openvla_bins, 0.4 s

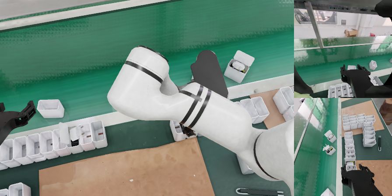R 99 47 661, 32 22 92, 23 93 -30, 61. L -296 21 611, -4 -44 90, 100 -7 1, 62. Camera 706, 0 -48 -87

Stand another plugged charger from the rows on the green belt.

135 133 149 128 128 128 253 128 128 128 128 128 128 255
